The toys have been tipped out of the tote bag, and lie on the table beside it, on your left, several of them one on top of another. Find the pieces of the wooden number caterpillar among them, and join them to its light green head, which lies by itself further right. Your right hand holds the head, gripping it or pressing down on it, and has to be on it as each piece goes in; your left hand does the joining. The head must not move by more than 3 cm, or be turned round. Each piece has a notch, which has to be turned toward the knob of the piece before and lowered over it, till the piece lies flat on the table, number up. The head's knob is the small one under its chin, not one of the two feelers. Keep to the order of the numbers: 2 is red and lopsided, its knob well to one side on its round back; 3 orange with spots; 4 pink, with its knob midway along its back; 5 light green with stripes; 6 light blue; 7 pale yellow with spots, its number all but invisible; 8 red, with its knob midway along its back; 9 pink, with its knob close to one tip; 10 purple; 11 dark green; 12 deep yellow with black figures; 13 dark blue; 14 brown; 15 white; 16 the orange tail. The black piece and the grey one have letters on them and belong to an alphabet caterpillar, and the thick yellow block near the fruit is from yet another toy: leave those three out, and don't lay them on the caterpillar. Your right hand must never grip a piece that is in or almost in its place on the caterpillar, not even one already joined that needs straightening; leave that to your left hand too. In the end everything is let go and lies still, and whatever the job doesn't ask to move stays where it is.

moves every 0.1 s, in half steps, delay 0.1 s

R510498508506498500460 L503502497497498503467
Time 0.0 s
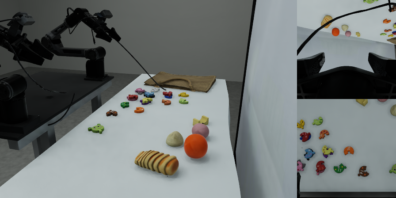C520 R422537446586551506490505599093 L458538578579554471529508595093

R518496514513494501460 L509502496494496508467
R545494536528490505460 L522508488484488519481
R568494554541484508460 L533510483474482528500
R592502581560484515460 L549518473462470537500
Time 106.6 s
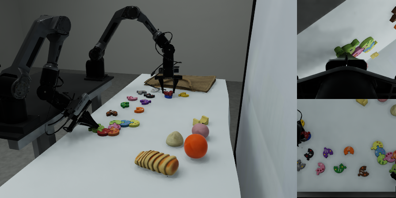C520 R450609473579562502542444572000 L525605574501599486400501497051

R496508499 L470482464501556504490
R496508499 L462488444502582501490
R496508499 L449490418502608501490
R496508501 L440492404504624501490
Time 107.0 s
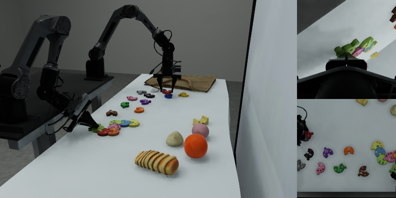C520 R450609473579562502542444572000 L522604566496599486406501533051

R496508499 L431492396505630503490
R494508500 L427494395505632503490
R494508500 L427494397505632503490
R496508501 L431494396505632503490
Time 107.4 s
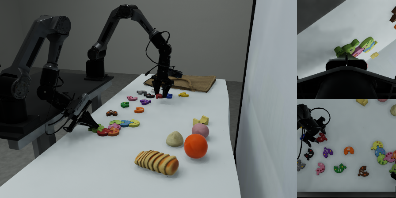C520 R450609473579562502542444572000 L511604546488599494460501592051

R496508499 L436494397504632501490
R496508499 L436494397504632501490
R494508500 L434494399504632501490
R496508499 L434494399506632500490
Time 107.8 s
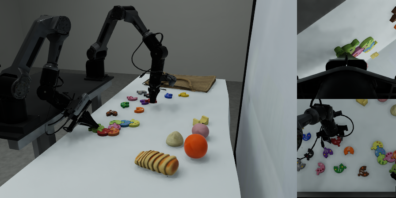C520 R450609473579562502542444572000 L502603530488599502524501597051

R496508501 L434494399506632500490
R496508499 L436492399506632500490
R494508500 L440492406506630500490
R494508500 L444492413506630498490
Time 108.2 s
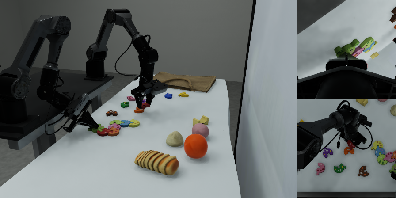C520 R450609473579562502542444572000 L491603509494599510588500548051

R496508499 L453492432506614498490
R496508501 L460494444506598498490
R496508499 L474494463506570498490
R494508500 L482494478506548498490
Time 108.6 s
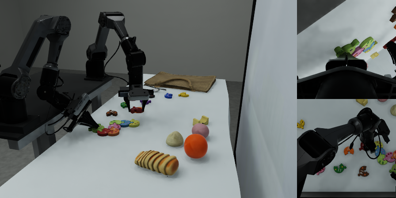C520 R450609473579562502542444572000 L485602499501599512600500498051

R496508499 L491504490506526498490
R496508499 L494512493504514499490
R496508499 L495518495504506499490
R496508499 L497518495
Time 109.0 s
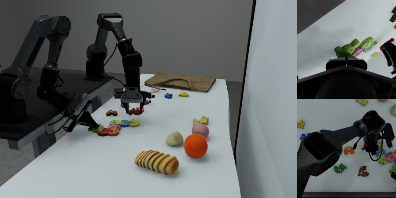C520 R450609473579562502542444572000 L485604498501599513600500491051

R496508501 L498514492
R496508499 L498510492
R496508499 L498504494
R494508500 L498500494
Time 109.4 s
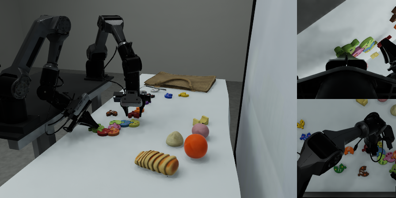C520 R450609473579562502542444572000 L484607498501599514600501491051

R496508499 L499496496
R496508501 L499496496
R494508500 L499496496
R494508500 L499496496
R496508499 L499496496
R496508499
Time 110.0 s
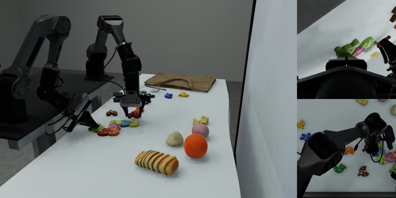C520 R450609473579562502542444572000 L484607497502599514599500489051

R496508499
R496508499
R496508499
R496508501
R494508500
R494508500 L498500501498498501490
R496508499 L498500499500496500490
R496508501 L496502501
R496508501 L496502501
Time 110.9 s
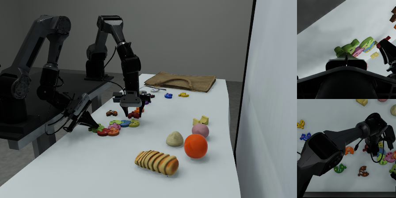C520 R450609473579562502542444572000 L484607497502599514600499491051

R494508500 L498504501
R494508500 L498506501
R496508499 L498506501
R496508499 L499508502
R496508499 L499510502
R496508499 L499510502
R494508500 L499510502
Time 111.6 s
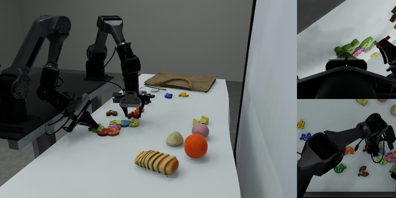C520 R450609473579562502542444572000 L484607497502599514600499491051

R496508499 L499508502
R496508499 L500506500
R496508499 L500506500
R494508500 L500506500
R494508500 L501506498
R496508501 L501504498
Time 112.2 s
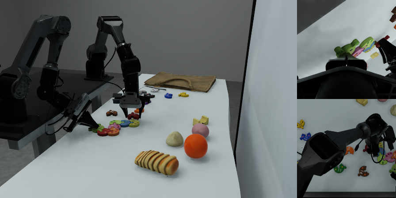C520 R450609473579562502542444572000 L484608497502599514600499491051

R496508499 L501504498
R494508500 L502504499
R494508500 L501504498
R496508499 L502504499
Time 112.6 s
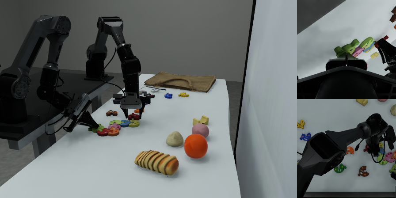C520 R450609473579562502542444572000 L484608496502599514600499491051

R496508499 L500506500
R496508499 L501506502
R496508499 L501504502
R494508500
R496508499
R496508499
R494508500
R494508500
R496508499
R496508499
R494508500
R494508500
R496508501
R496508501
R494508500 L500504500
R494508500 L500508500
R496508499 L500510500
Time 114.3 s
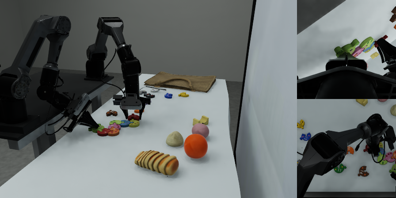C520 R450609473579562502542444572000 L484609496502599515600499491051

R496508499 L500508500
R494508500 L500504500498500501514
R494508500 L500502500498500501508
R496508501 L500502500500500500505
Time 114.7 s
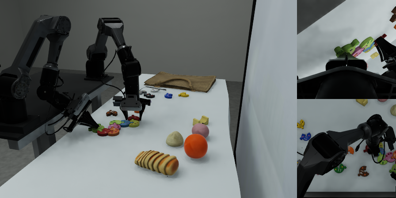C520 R450609473579562502542444572000 L484610496502599514600499491059

R496508499
R494508500
R494508500
R496508499
R496508499 L501484502
R494508500 L501468502
R496508499 L500460508498488501500
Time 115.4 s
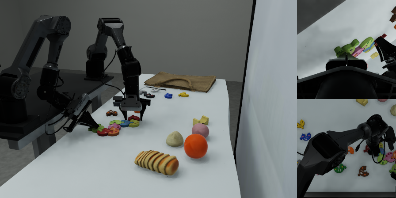C520 R450609473579562502542444572000 L484609496502599514600499491058

R496508499 L499452519498476501500
R494508500 L496466538496448501516
R494508500 L492482556495424503516
R496508499 L489492575492398502509
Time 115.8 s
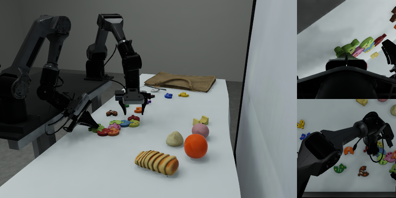C520 R450609473579562502542444572000 L484605502499599514599499512073

R496508499 L489496586490384501500
R494508500 L490496594491376496500
R494508500 L490496596491376496500
R496508499 L491496598490374494500
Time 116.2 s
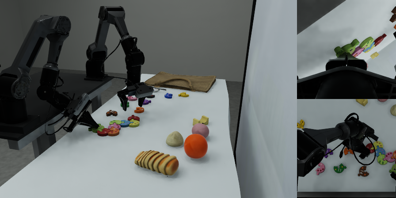C520 R450609473579562502542444572000 L482605520493599509571498571074

R496508499 L493494597492374494500
R494508500 L493494597492374492500
R494508500 L493496597494374491500
R496508499 L493496599496376493500
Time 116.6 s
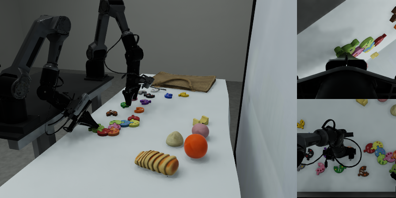C520 R450609473579562502542444572000 L479605538493600503509498600074

R496508499 L494498601496376493500
R494508500 L492498595498376492500
R494508500 L493498591500378492500
R496508499 L495496576500394494500
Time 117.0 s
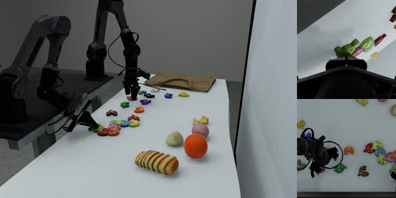C520 R450609473579562502542444572000 L477605555496600500442498581074

R496508499 L498496563500408494500
R494508500 L501496541500436494500
R494508500 L501496527501456496500
R494508500 L504506515499476498500
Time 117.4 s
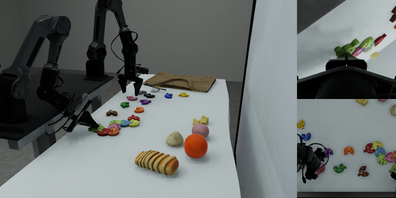C520 R450609473579562502542444572000 L476604564499600501413499549074

R496508499 L508514508499488498500
R496508499 L507516504
R494508500 L504516501
R494508500 L502510501
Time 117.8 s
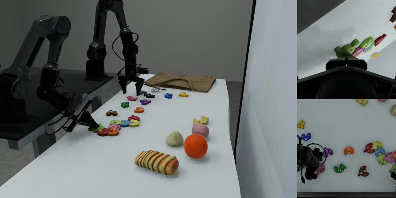C520 R450609473579562502542444572000 L477606564499600500411499546074

R496508499 L501506502
R494508502
R494508500
R496508499
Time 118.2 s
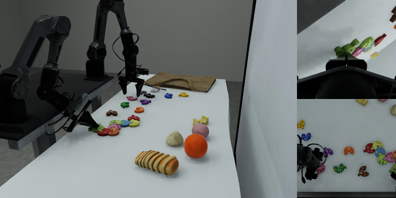C520 R450609473579562502542444572000 L477607564500600500411499546074

R496508499
R494508500
R494508500
R496508499
R496508499
R494508500
R494508500
R496508499
R496508499 L500508500
R494508500 L502516499
R494508502 L502522499
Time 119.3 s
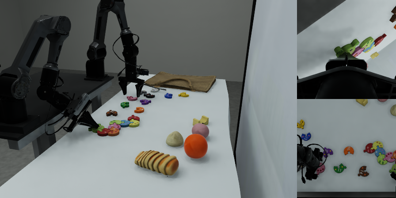C520 R450609473579562502542444572000 L477608565499600501411499546074

R496508499 L502522499
R496508499 L501518498
R494508500 L502512499
R494508500 L500506500500500500460
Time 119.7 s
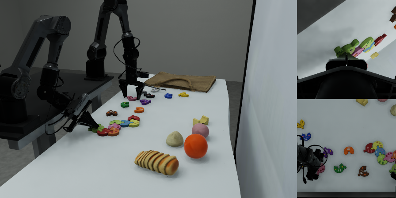C520 R450609473579562502542444572000 L478611564499600500411499546074

R496508499 L500502500500502500460
R494508500 L500500500500500500460
R494508500 L500500500500500500460
R496508499 L500500500500502500460
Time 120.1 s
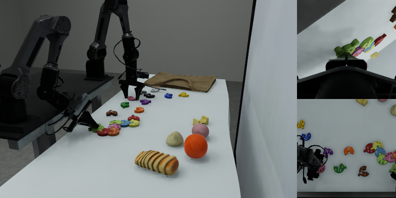C520 R450609473579562502542444572000 L478612564499600500411499546061

R496508499 L498484501
R494508500 L498466501
R494508500 L500454492500512500490
R494508500 L496452485501524502490
R496508499 L500464463501554502490
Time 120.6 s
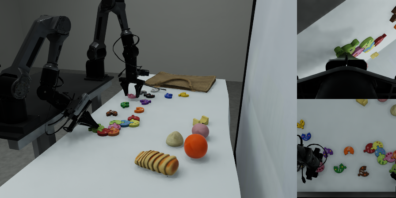C520 R450609473579562502542444572000 L477607564500600501413499550061

R496508499 L509472442500578500490
R494508500 L513482418499604498490
R494508500 L514488403499620498490
R494508500 L513492393500628500490
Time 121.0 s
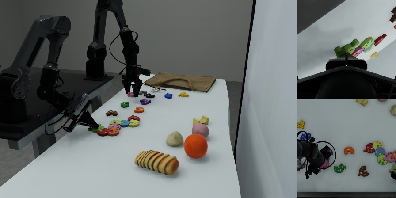C520 R450609473579562502542444572000 L480604551501600500458500591061

R496508499 L512494389502630501490
R494508500 L510492390502630501490
R494508500 L508492390502630499490
R496508499 L508492390500632500490
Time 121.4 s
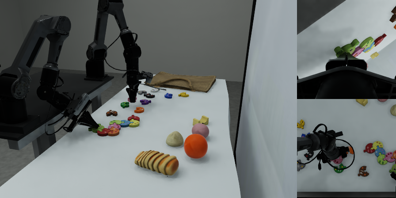C520 R450609473579562502542444572000 L482604535501600501521499598061

R494508500 L508492388500632500490
R494508500 L507490395502630499490
R494508500 L505488401502628499490
R496508499 L503488417502612499490
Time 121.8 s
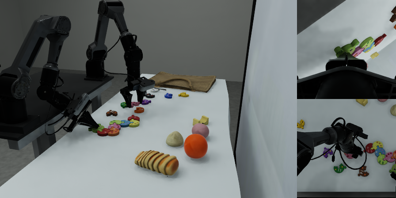C520 R450609473579562502542444572000 L484604518501600500581499559061

R496508499 L503486431502600499490
R494508500 L500488452500570500490
R494508500 L499488465500550500490
R496508499 L498498476501526502490
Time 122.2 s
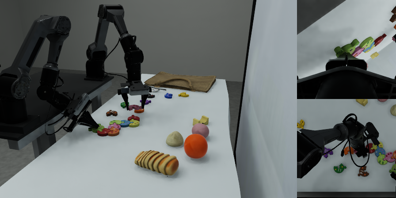C520 R450609473579562502542444572000 L485604509501600500599499517061

R494508500 L495506481501514502490
R494508500 L495510483
R494508500 L497512480498502501490
R494508500 L499508480
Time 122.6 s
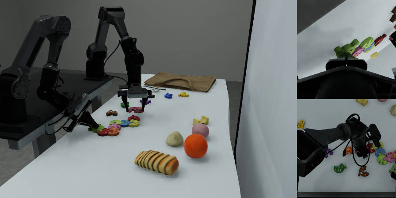C520 R450609473579562502542444572000 L485607509500600502599500512061

R494508500 L499504480
R496508499 L499498482495502497490
R496508499 L501492481493502498490
R494508500 L501490481493502498490
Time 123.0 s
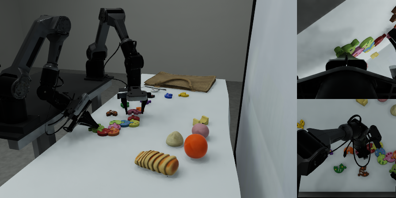C520 R450609473579562502542444572000 L484609508499600502599500512061

R494508500 L500490485
R494508500 L500490485
R494508500 L501492487
R494508500 L501492489
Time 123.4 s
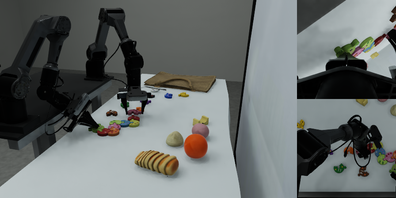C520 R450609473579562502542444572000 L484608508500600501599500512061

R496508499 L502492491
R496508499 L502494493
R494508500 L501494496
R494508500
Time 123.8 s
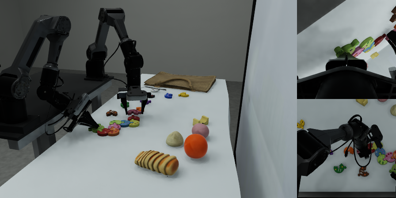C520 R450609473579562502542444572000 L485608506500600500599500511061

R494508500
R494508500
R496508499
R496508499
R494508500 L498500499
R494508500 L497500497
R494508500 L497504497
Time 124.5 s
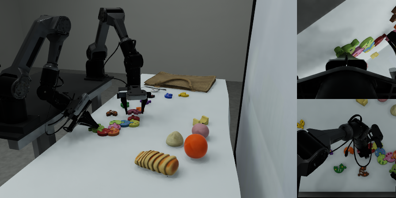C520 R450609473579562502542444572000 L484607506500600500599500511061

R494508500 L499506498
R494508500 L500508500
R494508500 L500508500
R496508499 L500510500
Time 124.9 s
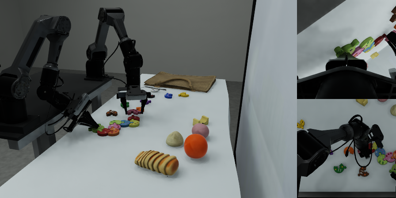C520 R450609473579562502542444572000 L484607506501600499599500511061

R496508499 L499514502
R494508500 L499514502
R494508500 L499516502
R496508499 L497514505
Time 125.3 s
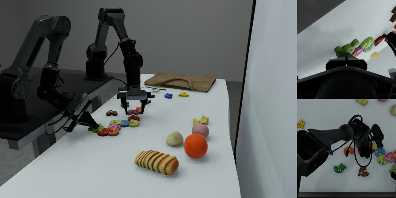C520 R450609473579562502542444572000 L485608505501600499599499511061

R496508499 L497512505
R494508500 L499512502
R494508500 L499512502
R494508500 L500510500
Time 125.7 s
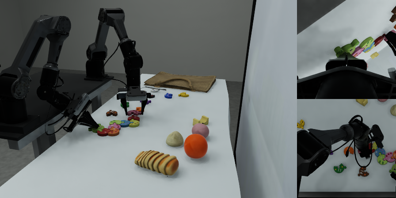C520 R450609473579562502542444572000 L485608505501600499599499511061

R494508500 L500508500
R494508500 L499508502
R494508500 L501506502
R496508499 L500504500
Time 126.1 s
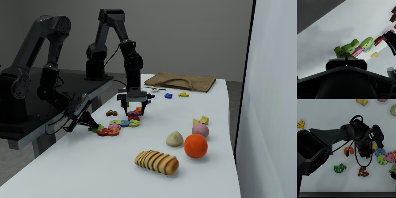C520 R450609473579562502542444572000 L485609505501600499599500511061

R496508499 L502504499
R494508500 L500506500
R494508500 L499508502
R494508500 L499506504
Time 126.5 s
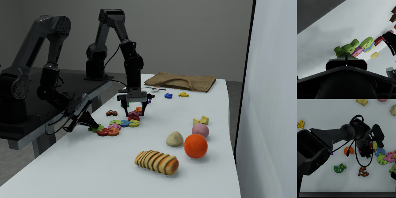C520 R450609473579562502542444572000 L485610504501600499599499511061

R494508500 L499504502
R494508500 L499504502
R496508499 L499504502
R494508500 L499504502
R494508500
R494508500
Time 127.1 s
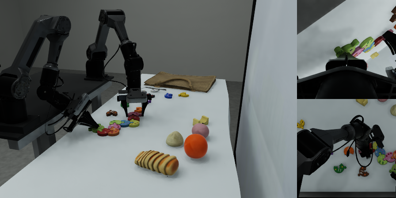C520 R450609473579562502542444572000 L485610505500600500599500511061

R494508500
R494508500
R496508499
R496508499
R494508500
R494508500
R494508500 L501502502
R494508500 L501506502
R494508500 L500508500
R494508500 L500508500
R494508500 L500504500500498500514
R494508500 L501500498500498500508
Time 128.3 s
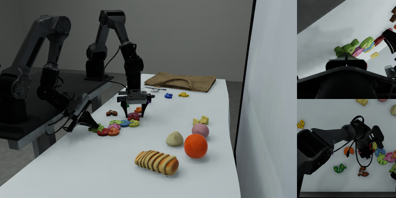C520 R450609473579562502542444572000 L485611505500600500599500511062

R496508499 L501500498499500498505
R496508499
R494508500
R494508500
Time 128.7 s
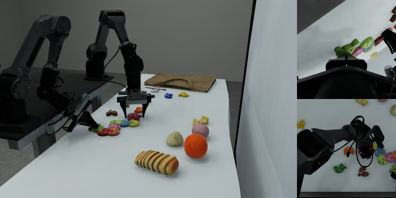C520 R450609473579562502542444572000 L485611505500600500599500511068

R494508500
R494508500 L502484501
R494508500 L501468502
R494508500 L503456510500490500500
R494508500 L503450520501480502500
R496508499 L507464542501454502494
R494508500 L510482560501432504494
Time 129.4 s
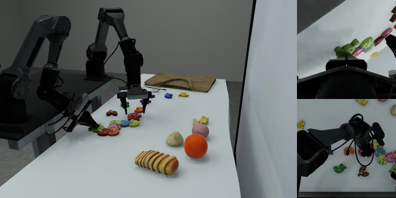C520 R450609473579562502542444572000 L485605505501600498598499520066

R494508500 L515494581501408504500
R494508500 L520498592501394502500
R494508500 L524498597498388501500
R496508499 L524496599498386501500
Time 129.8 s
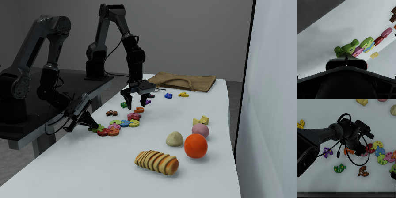C520 R450609473579562502542444572000 L487605520500600501573499569063

R496508499 L525496601496388501500
R494508500 L523496602498388499500
R494508500 L521496596498390499500
R494508500 L520496590498390499500
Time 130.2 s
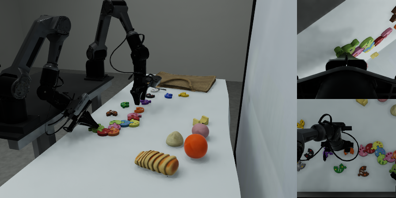C520 R450609473579562502542444572000 L491605537499600501517499599063

R494508500 L516496575498404499500
R494508500 L512496563498416501500
R494508500 L510496545498440501500
R496508499 L506496531498460499500
